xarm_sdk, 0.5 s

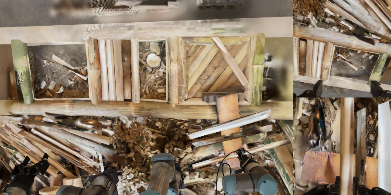R 118 -610 274, 6 9 -99, 99 11 7, 25. L 372 272 596, 48 0 -88, 0 100 0, 87. Camera 586 -403 1446, -7 17 -98, -21 -97 -15
right.set_servo_cartesian([117.6, -610.0, 274.2, 176.2, -4.5, 96.4])
right.set_gripper_position(247)
left.set_servo_cartesian([372.0, 272.2, 595.9, -179.9, 29.0, 180.0])
left.set_gripper_position(844)

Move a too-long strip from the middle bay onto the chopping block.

right.set_servo_cartesian([116.9, -609.3, 245.6, 176.3, -4.6, 96.2])
right.set_gripper_position(0)
left.set_servo_cartesian([372.2, 272.3, 596.0, -179.9, 29.0, 180.0])
left.set_gripper_position(850)
